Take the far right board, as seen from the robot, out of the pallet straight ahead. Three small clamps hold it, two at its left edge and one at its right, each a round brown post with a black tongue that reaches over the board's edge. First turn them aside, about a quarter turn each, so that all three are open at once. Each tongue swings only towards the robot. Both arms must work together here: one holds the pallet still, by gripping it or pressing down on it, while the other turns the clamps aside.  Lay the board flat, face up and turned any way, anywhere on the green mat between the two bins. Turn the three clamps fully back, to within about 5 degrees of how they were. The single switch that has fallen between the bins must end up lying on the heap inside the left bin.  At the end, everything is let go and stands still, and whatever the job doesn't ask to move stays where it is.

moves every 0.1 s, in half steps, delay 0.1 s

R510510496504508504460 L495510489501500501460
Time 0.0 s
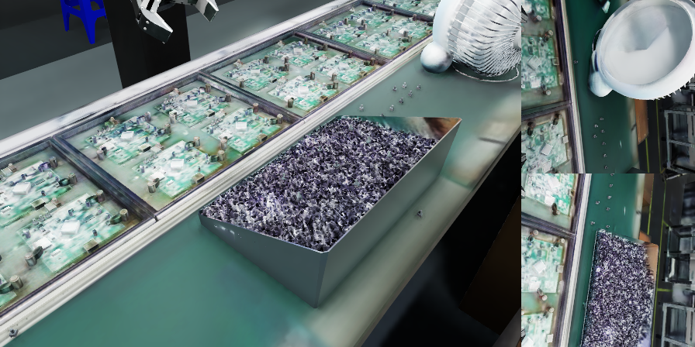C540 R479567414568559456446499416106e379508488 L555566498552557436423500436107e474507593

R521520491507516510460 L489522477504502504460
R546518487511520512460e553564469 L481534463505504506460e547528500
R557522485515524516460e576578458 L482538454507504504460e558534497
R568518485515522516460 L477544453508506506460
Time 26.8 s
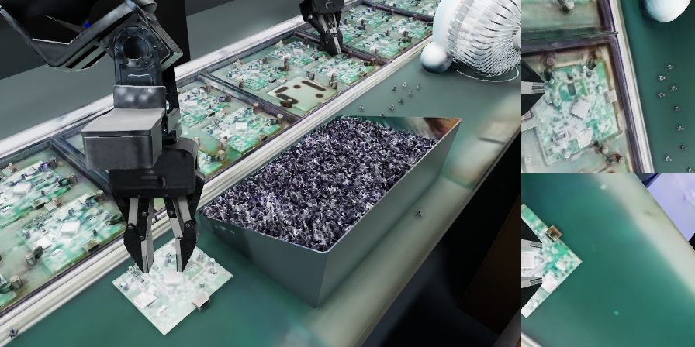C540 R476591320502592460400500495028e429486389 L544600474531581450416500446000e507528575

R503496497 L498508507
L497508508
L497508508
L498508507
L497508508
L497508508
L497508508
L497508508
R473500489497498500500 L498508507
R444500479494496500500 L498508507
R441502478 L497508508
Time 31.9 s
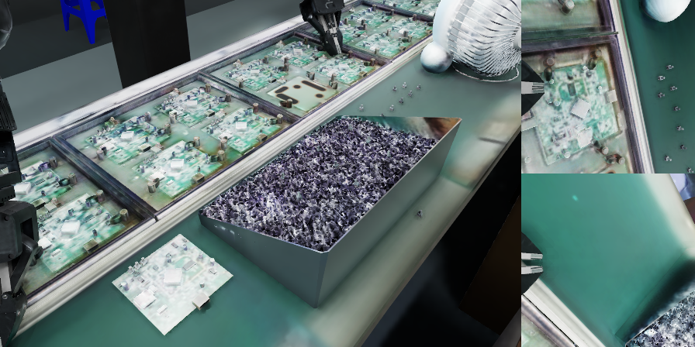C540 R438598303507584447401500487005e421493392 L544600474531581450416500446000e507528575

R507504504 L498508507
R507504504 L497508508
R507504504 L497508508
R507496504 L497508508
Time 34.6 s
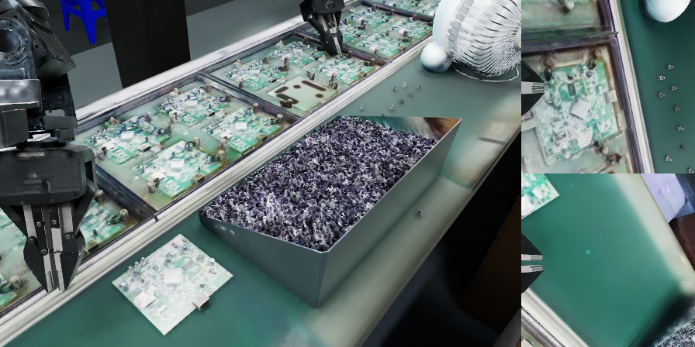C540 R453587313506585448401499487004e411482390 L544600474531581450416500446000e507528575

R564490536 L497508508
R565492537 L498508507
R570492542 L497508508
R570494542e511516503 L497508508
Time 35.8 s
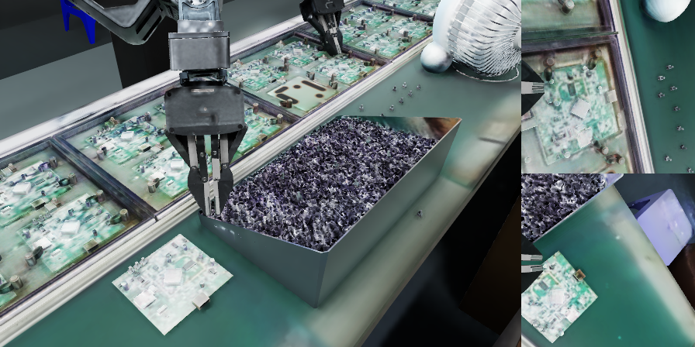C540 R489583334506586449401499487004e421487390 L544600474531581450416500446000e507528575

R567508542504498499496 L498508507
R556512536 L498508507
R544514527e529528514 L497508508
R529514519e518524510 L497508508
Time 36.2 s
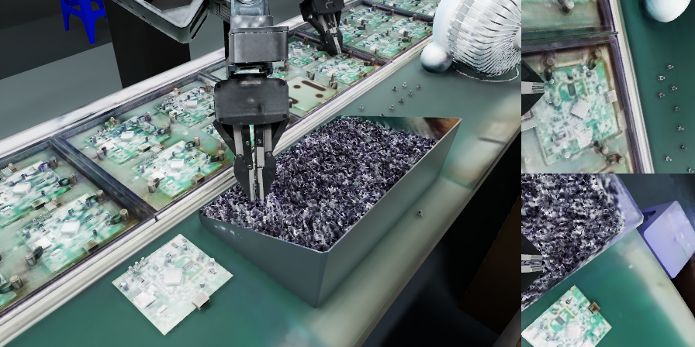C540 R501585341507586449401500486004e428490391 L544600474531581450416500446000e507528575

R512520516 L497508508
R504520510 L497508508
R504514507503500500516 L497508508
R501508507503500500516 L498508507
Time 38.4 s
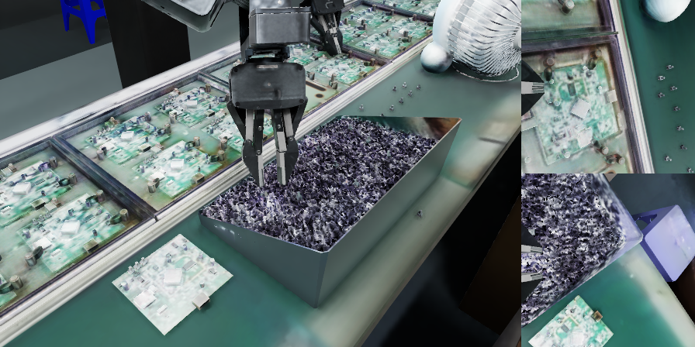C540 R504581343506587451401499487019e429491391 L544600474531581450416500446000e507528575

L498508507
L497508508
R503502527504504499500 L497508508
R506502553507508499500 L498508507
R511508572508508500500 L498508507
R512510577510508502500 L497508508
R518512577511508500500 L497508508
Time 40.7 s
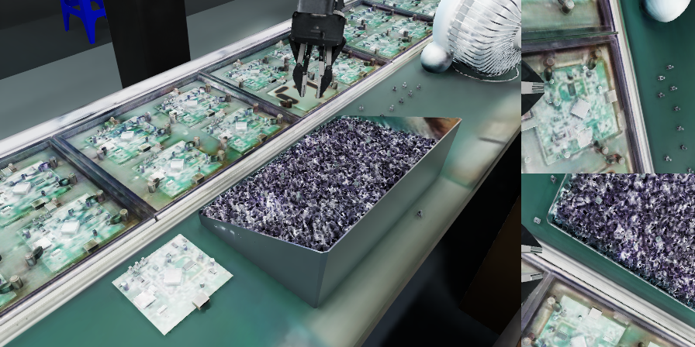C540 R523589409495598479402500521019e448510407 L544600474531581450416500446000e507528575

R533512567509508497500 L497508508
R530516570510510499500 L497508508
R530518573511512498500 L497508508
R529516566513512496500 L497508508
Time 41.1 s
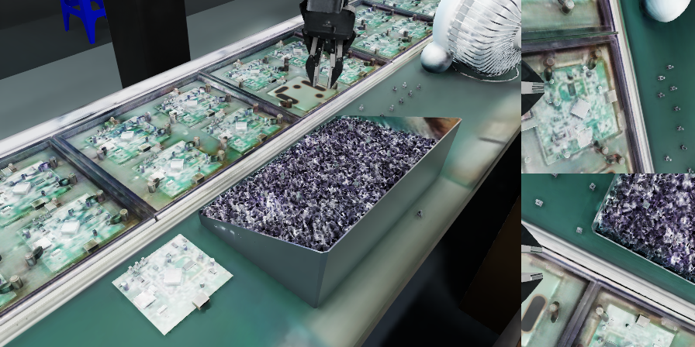C540 R530591422496599485404500528019e456513413 L544600474531581450416500446000e507528575

R524516557511510498500e532502525 L497508508
R519514543509510497500e529496516 L497508508
R522506529504508496500 L497508508
R518506525504508496500 L497508508
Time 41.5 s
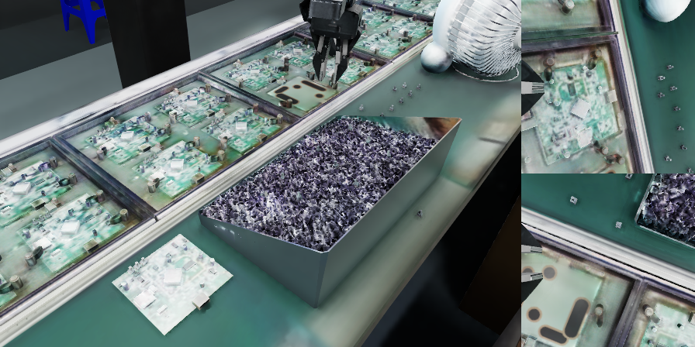C540 R535594432497600493407500536019e461514418 L544600474531581450416500446000e507528575

R512508524506508497500 L497508508
R506508521507506499500 L497508508
R507508516506506497500e510494502 L497508508
R508508514504506499500e511492500 L497508508
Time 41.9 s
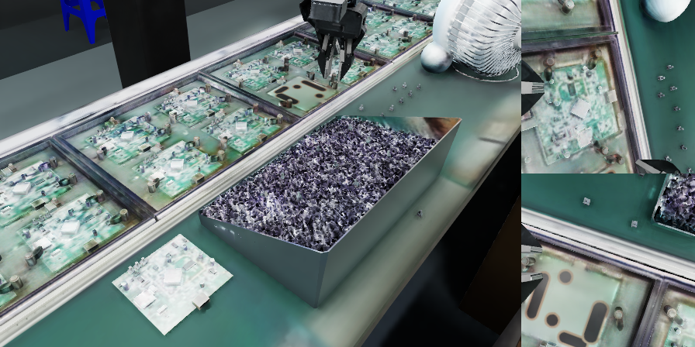C540 R537595436498600497409500541019e463515421 L544600474531581450416500446000e507528575

R511500509501504499500 L497508508
R511502512503504497500 L497508508
R507504510 L497508508
R501506510 L498508507
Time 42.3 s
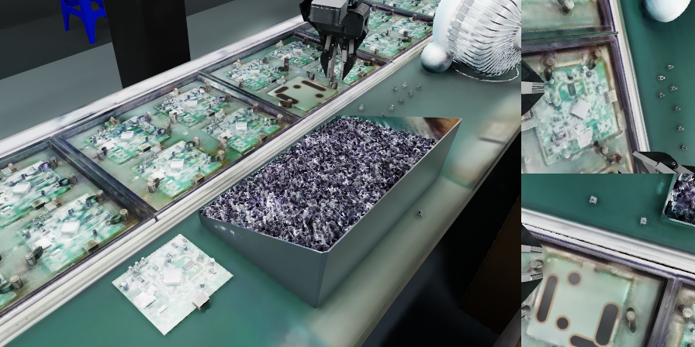C540 R539595438500600499410500543019e464514421 L544600474531581450416500446000e507528575

R501504507 L497508508
R498504504 L497508508
R498502504 L497508508
R498502504 L497508508
R500502503 L497508508
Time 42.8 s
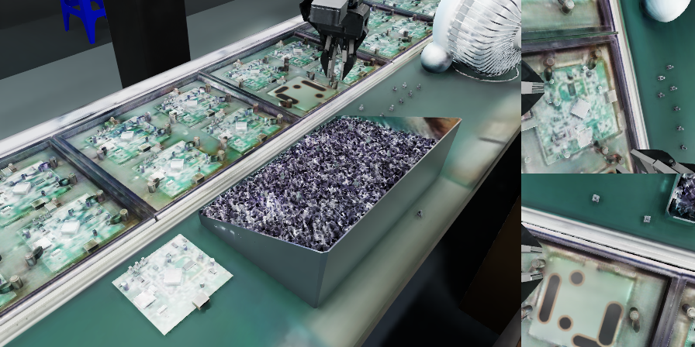C540 R539595438500600500410500544019e465515422 L544600474531581450416500446000e507528575

L497508508
L497508508
L497508508
L498508507
L497508508
L497508508
L497508508
R500508500 L497508508
R500516500 L497508508
R497520500 L497508508
R499520501 L497508508
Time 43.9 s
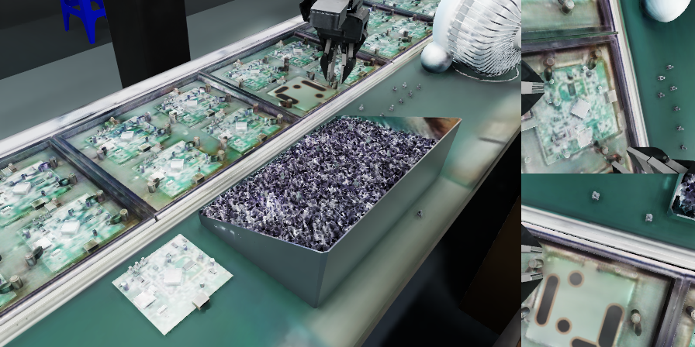C540 R539598438500600499410500543020e465515423 L544600474531581450416500446000e507528575

R499512501501502499487 L497508508
R499506501501502499487 L498508507
R499502499500478500492 L498508507
R497500497500456500500e498478466 L497508508
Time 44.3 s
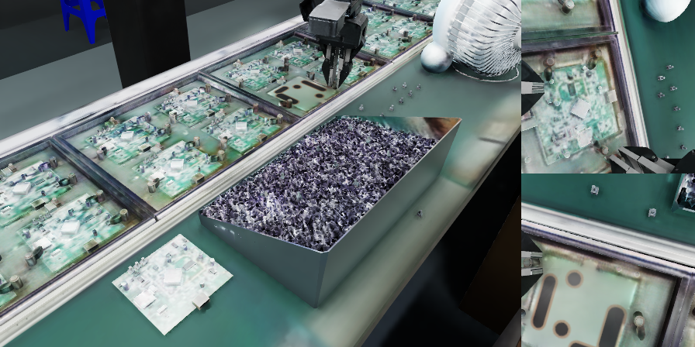C540 R539600439500600500409500541010e464515423 L544600474531581450416500446000e507528575

R497500497500436500500 L497508508
R497500497499424501500 L497508508
R499500496497420500500 L497508508
R499500496499420499500 L497508508
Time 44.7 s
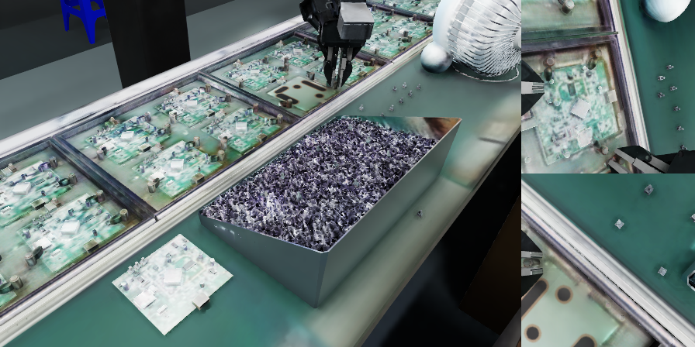C540 R539600439500600501400500494010e465510416 L544600474531581450416500446000e507528575

R499500496499424499500e515474486 L497508508
R499500496497428500500e520478495 L497508508
R500500497499432501500 L497508508
R500500497499430501500 L497508508
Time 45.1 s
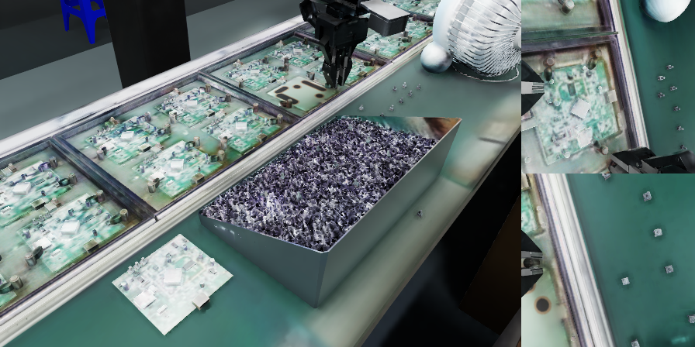C540 R539600439501600501419501442010e468504413 L544600474531581450416500446000e507528575

R500500497499434501500 L497508508
R500500497499438501500 L497508508
R501500499497448500500e529486519 L497508508
R503500497497458500500e523494519 L497508508
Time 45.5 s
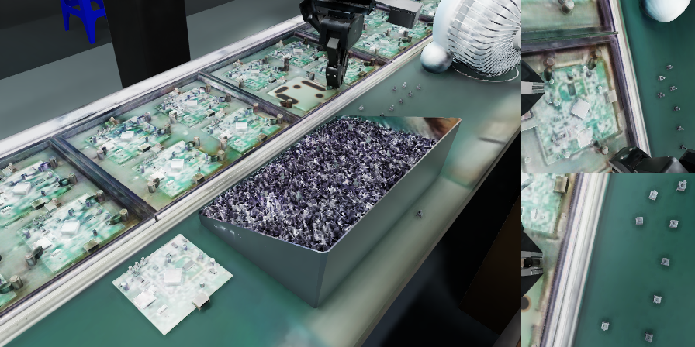C540 R538600439500600501454500411010e476498414 L544600474531581450416500446000e507528575

R501498499500480500514 L497508508
R503496497500494500510 L497508508
R503482497500498500507 L497508508
R504466496 L497508508
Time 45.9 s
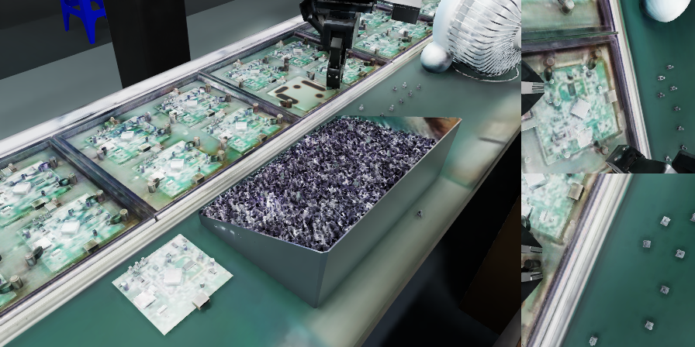C540 R538599439499600501467501405019e479497416 L544600474531581450416500446000e507528575

R503474494 L497508508
R503490492 L497508508
R500498494 L497508508
R500498494 L497508508
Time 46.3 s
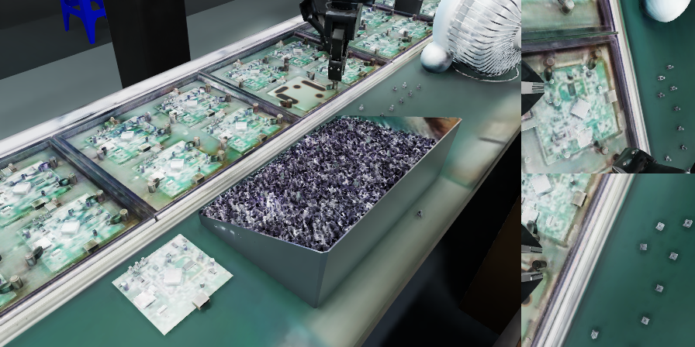C540 R539596439500600501468501405019e478496414 L544600474531581450416500446000e507528575

R500498494 L497508508
R500498494 L497508508
R502498496 L497508508
L497508508
L497508508
L497508508
L497508508
L497508508
L497508508
R479498484 L497508508
R459496468 L497508508
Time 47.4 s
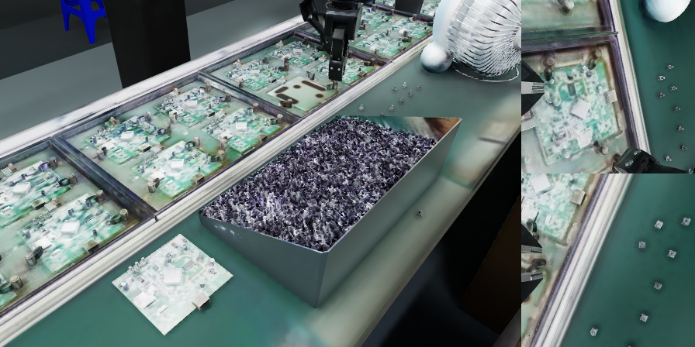C540 R538596438500600500468500405019e477495413 L544600474531581450416500446000e507528575

R445498453 L497508508
R443498454 L497508508
R442500453 L497508508
R465500472e460506478 L497508508
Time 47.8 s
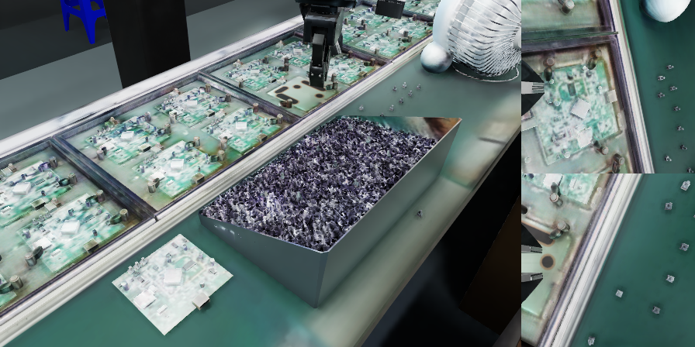C540 R529595431500600500468500405019e469494405 L544600474531581450416500446000e507528575

R464502473e458508482 L497508508
R455506476 L497508508
R447510467 L497508508
R462512478 L497508508
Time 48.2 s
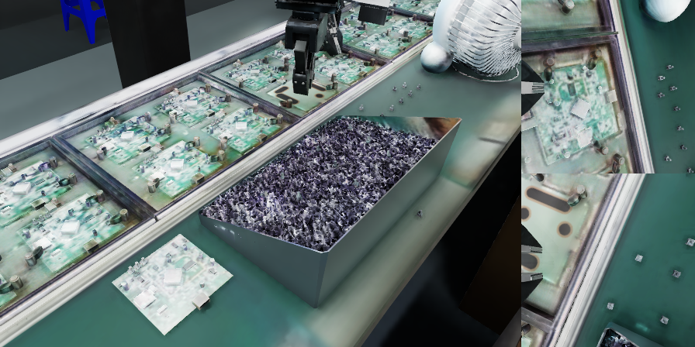C540 R520595423500600500467500405019e460495400 L544600474531581450416500446000e507528575

R471516486 L497508508
R483520497 L497508508
R490524501 L497508508
R496518504500500500487 L497508508
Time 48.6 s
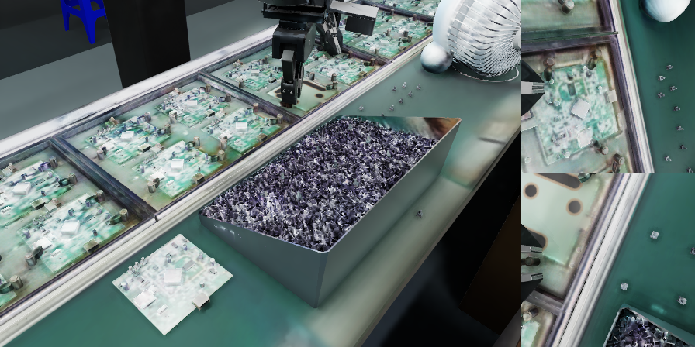C540 R516598420500600500467500405019e456495398 L544600474531581450416500446000e507528575

R498510507500500500487 L497508508
R498504507501516501492 L497508508
R496504501501534501500 L497508508
R494504503501550499500 L497508508
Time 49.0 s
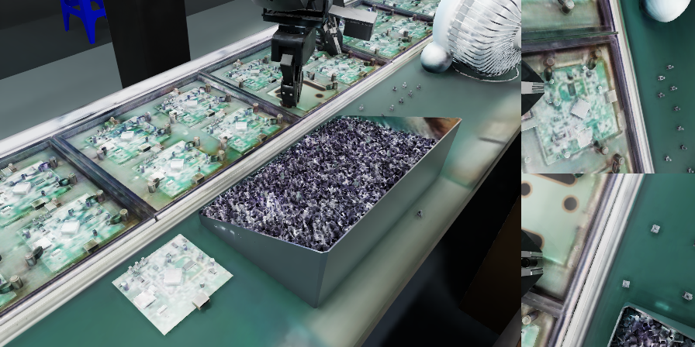C540 R516599420500600500460500409010e454497399 L544600474531581450416500446000e507528575

R494504503500560500500 L497508508
R494506503503564500504e446542513 L497508508
R496506504503566500500e446546518 L497508508
R496504504501572499500 L497508508
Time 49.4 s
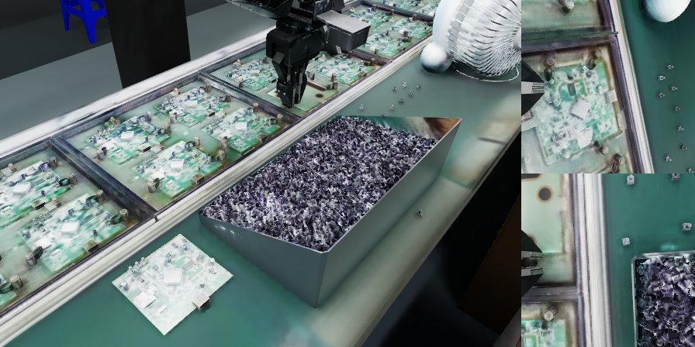C540 R515599420500600499425499434010e446502400 L544600474531581450416500446000e507528575

R496504504501574499500 L497508508
R497504506501576499500 L497508508
R497504506501578499500 L497508508
R497504506501578499500 L497508508
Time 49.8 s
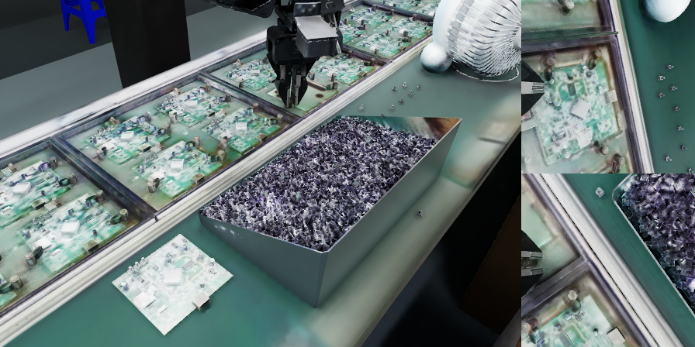C540 R515599420500600499401500485010e438510404 L544600474531581450416500446000e507528575

R497506506503580500500 L497508508
R498504507503568500500 L497508508
R500504506501554499500 L497508508
R501502507500528500514 L497508508
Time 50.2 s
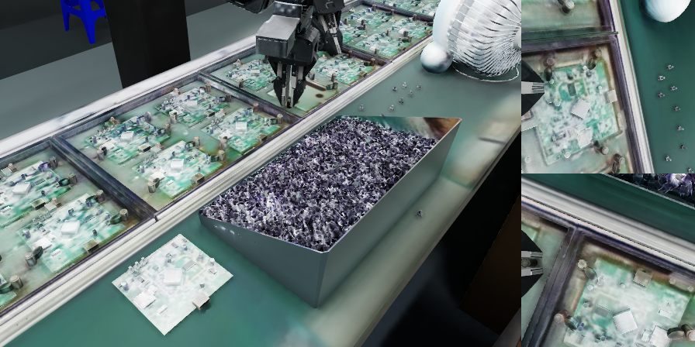C540 R515599420500600500407500537010e437517411 L544600474531581450416500446000e507528575

R503500506500506500510 L497508508
R501486504501500499507 L497508508
R500472503 L497508508
R501480499 L497508508
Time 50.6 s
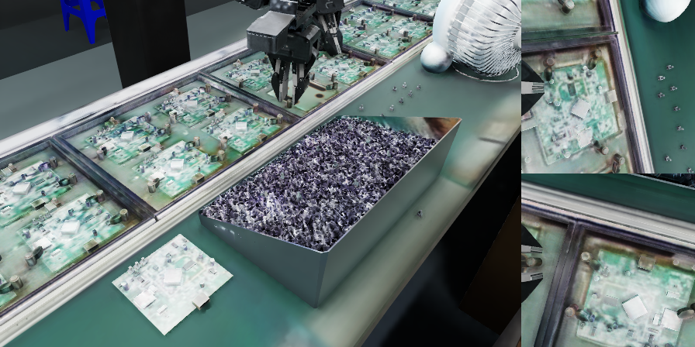C540 R515598421500600501410500544019e437518413 L544600474531581450416500446000e507528575

R503492497 L497508508
L497508508
L497508508
L497508508
L497508508
L497508508
L497508508
L497508508
L497508508
L497508508
L497508508
L497508508
R512498524 L497508508
R523496550 L497508508
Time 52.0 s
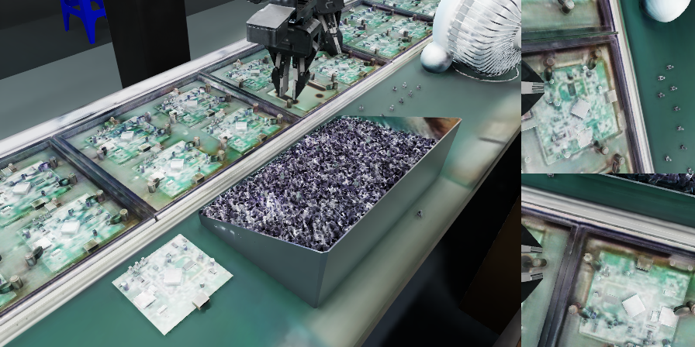C540 R515596421500600500410500544019e437518413 L544600474531581450416500446000e507528575

R532500572 L497508508
R533502573 L497508508
R535502572e553504524 L497508508
R523500547e541496508 L497508508
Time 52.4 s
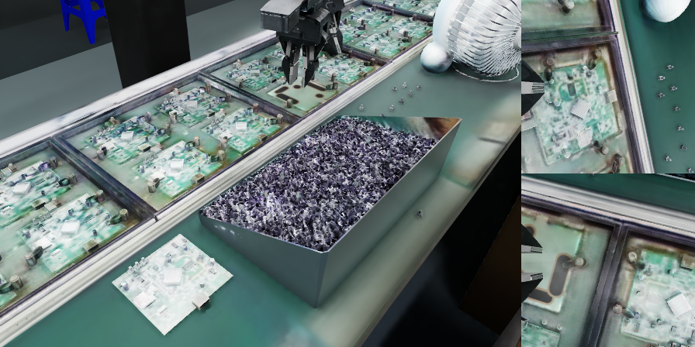C540 R521595433500600500411500545019e444520418 L544600474531581450416500446000e507528575

R524500543 L497508508
R527504552 L497508508
R528506562 L497508508
R516504534 L497508508
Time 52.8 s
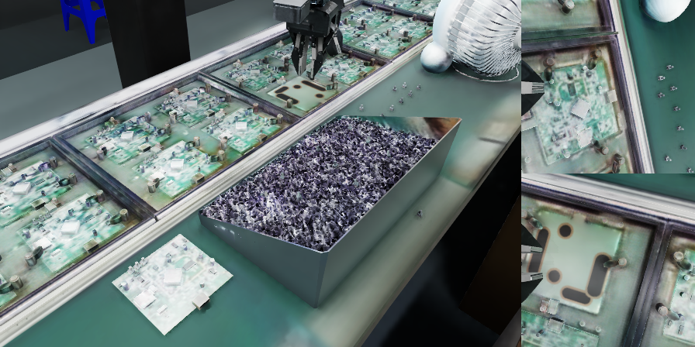C540 R526596443501600500410500544019e451521421 L544600474531581450416500446000e507528575

R509508521e525492504 L497508508
R508514523e528490504 L497508508
R511514514 L497508508
R505518506 L497508508
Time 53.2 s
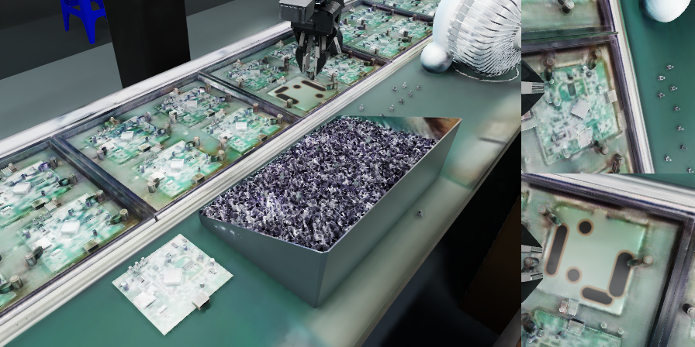C540 R528598447500600500410500544019e456520423 L544600474531581450416500446000e507528575

R500516503499500501487 L497508508
R498510507501500501487 L497508508
R498504507501478501492 L497508508
R501502504500456500500 L497508508
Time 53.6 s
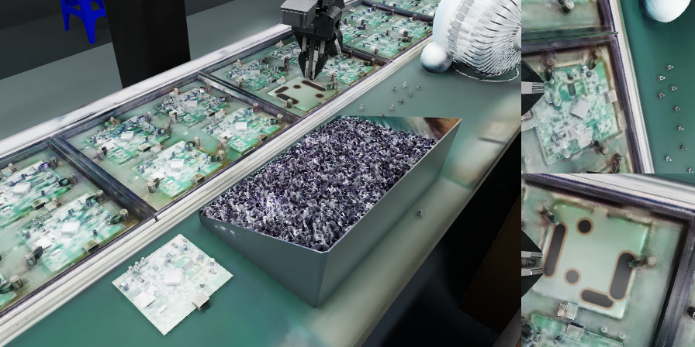C540 R528600447499600500409499542010e457520423 L544600474531581450416500446000e507528575

R501502504499434499500 L496508507
R498502504500422497500e506460448 L496508507
R498502504501420499504 L497508508
R498502504500418500500 L497508508
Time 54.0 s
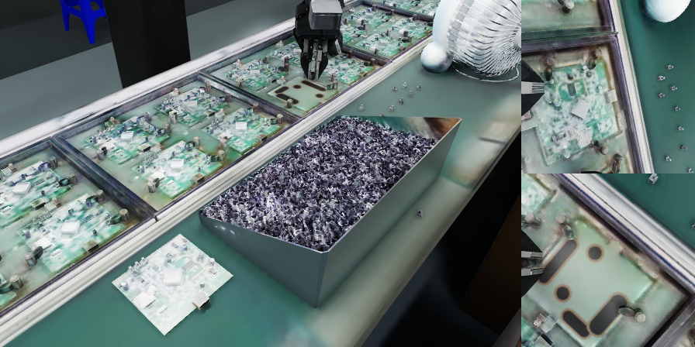C540 R528600447500600500400500495010e457514415 L544600474531581450416500446000e507528575

R497502503499422501500 L496508507
R497502503499426501500 L496508507
R497502503500428503500 L497508508
R497502503500430503500e528478498 L497508508
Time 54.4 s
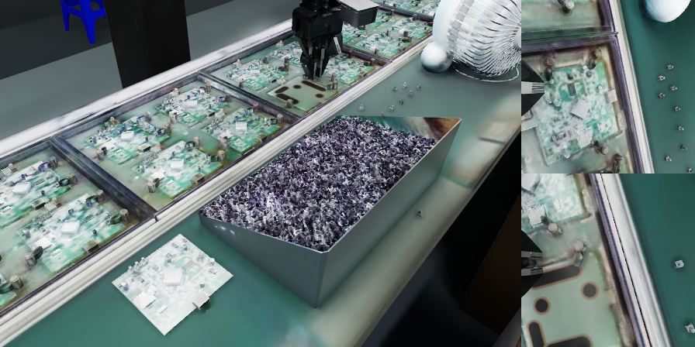C540 R529600447501600500418501442010e462505409 L544600474531581450416500446000e507528575

R494502503499434501500e527484505 L496508507
R494502503501440501500 L497508508
R496502501500448503500 L497508508
R496502501499456501500 L498508507
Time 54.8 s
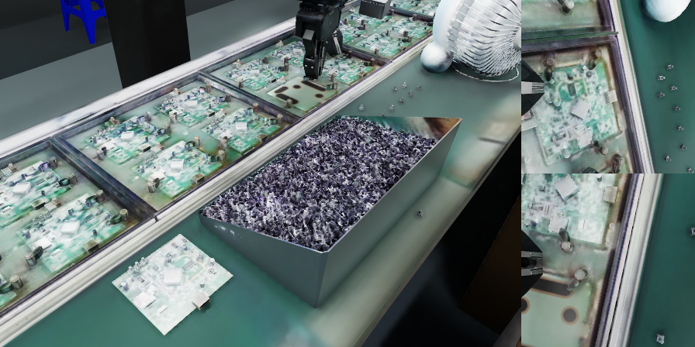C540 R529600448501600501453501412010e468501409 L544600474531581450416500446000e507528575

R496500501499476501514 L498508507
R497498500500492503510 L497508508
R499484501500498503507e493506498 L497508508
R503470503e486504491 L498508507
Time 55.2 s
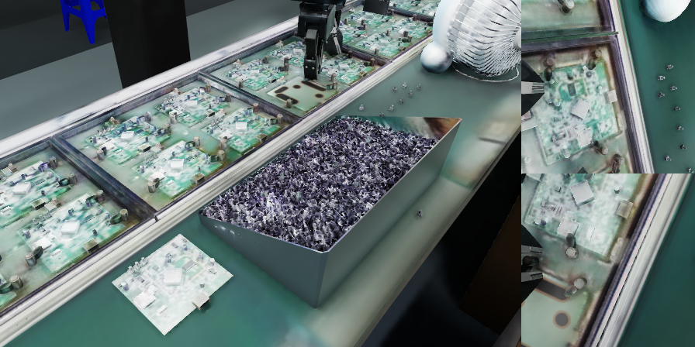C540 R528599447500600500468500405019e472498410 L544600474531581450416500446000e507528575

R498482507 L498508507
R497496506 L497508508
R496502504 L497508508
R496502504 L498508507
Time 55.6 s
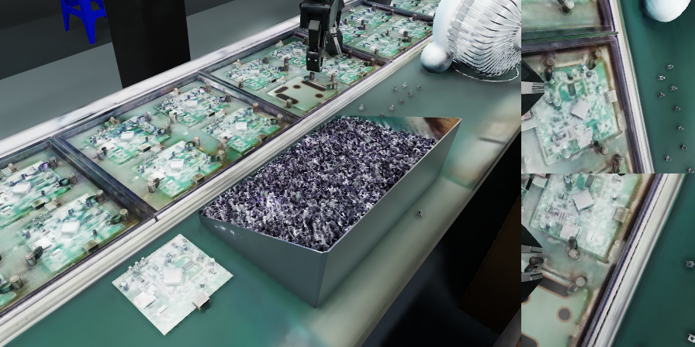C540 R529595447500600500467500405019e470498409 L544600474531581450416500446000e507528575

R496502504 L498508507
R496502504 L497508508
R497502503 L497508508
L498508507
L498508507
L497508508
L497508508
L498508507
L498508507
R480484491500514500500 L498480513
R462468480500526500500 L498452518
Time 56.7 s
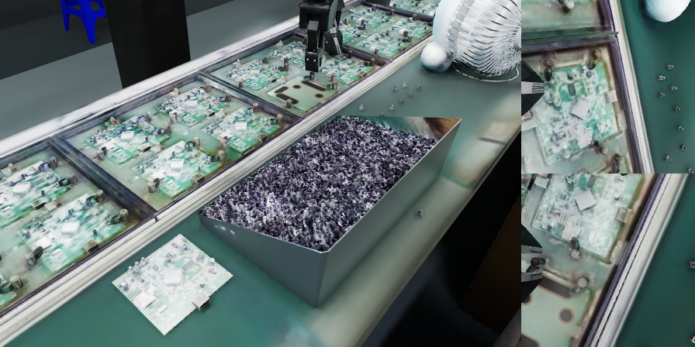C540 R528595448499600500466500406019e469498408 L544600475531582451416500446000e507528576

R453464473501530499523 L504428510499498499527
R456462473501530499523 L507424507497498497527
R472478485500518500515 L504452502496498498519
R490494495 L504480496497498500505
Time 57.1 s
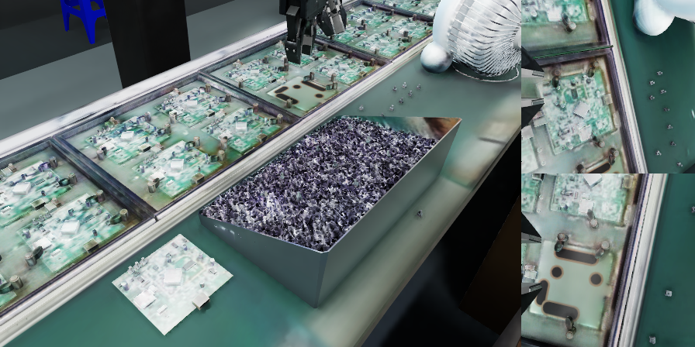C540 R520588443500600500448500415040e457498401 L544589478531582452416500446023e505527578

L502494496
L503492494
L503492494
L503492494
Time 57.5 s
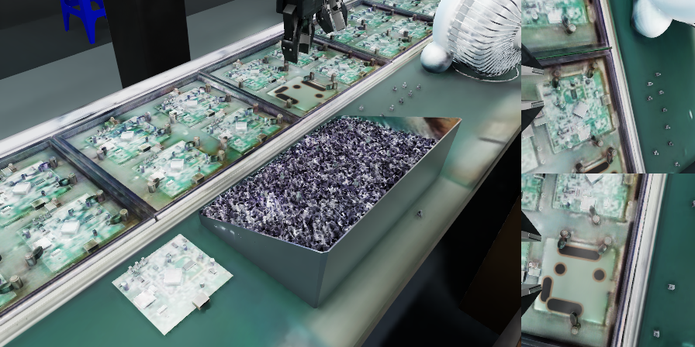C540 R519588443500600500447500415042e456498400 L543588478531582453416500446026e505527578

L504494496
L503496497
hold
hold
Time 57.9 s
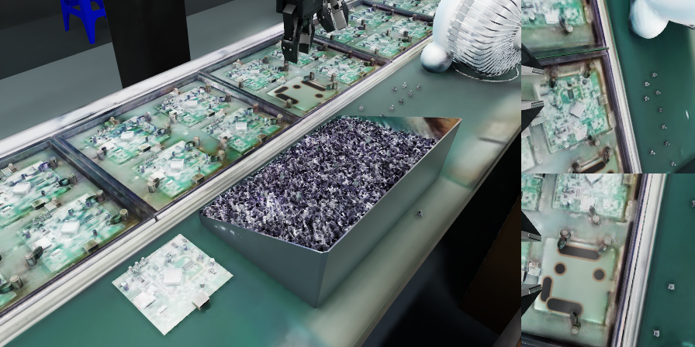C540 R519588443500600500447500415042e456498400 L544588478531582452416500445026e505527578

hold
hold
hold
hold
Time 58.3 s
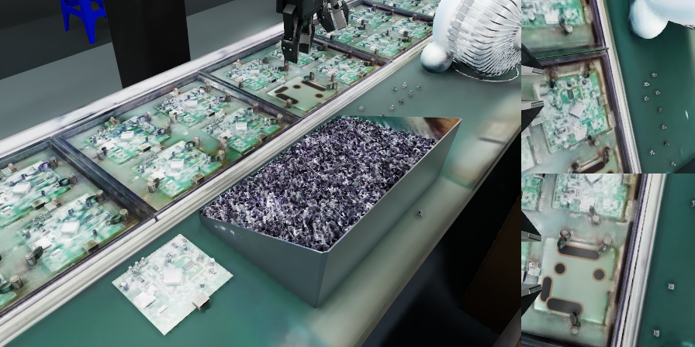C540 R519588443500600500447500415042e456498400 L544587478531582452416500445026e505527578

hold
hold
hold
hold
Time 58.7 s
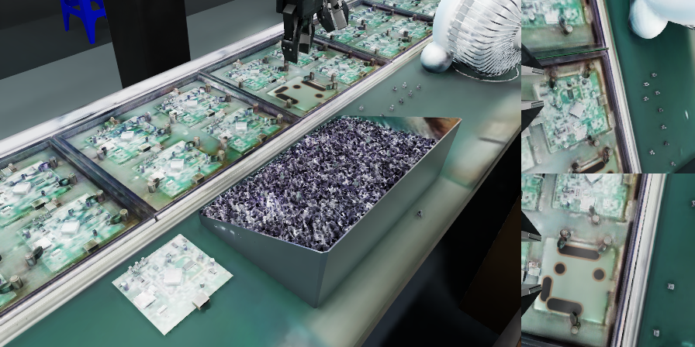C540 R519588443500600500447500415042e456498400 L544587478531582452416500445026e505527578

hold
hold
hold
hold
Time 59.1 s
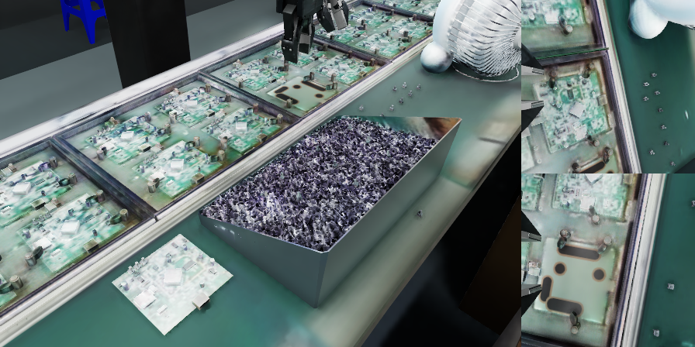C540 R519588443500600500447500415042e456498400 L544587478531582452416500445026e505527578

done
